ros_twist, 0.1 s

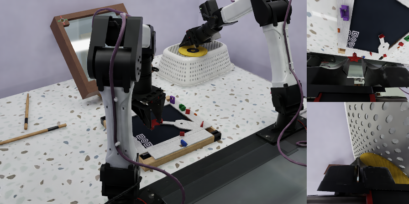R 558 -327 115, 77 2 -64, -64 -2 -77, 0. L 174 99 103, 1 -2 -100, 28 -96 3, 40. Camera -515 570 654, 71 -49 -51, -57 -82 0

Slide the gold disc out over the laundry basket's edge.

right_twist: {linear: {x: -0.012, y: -0.004, z: 0.000}, angular: {x: 0.00, y: 0.00, z: 0.00}}
right_gripper: {position: 0.000}
left_twist: {linear: {x: 0.000, y: 0.000, z: 0.000}, angular: {x: 0.00, y: 0.00, z: 0.00}}
left_gripper: {position: 0.000}
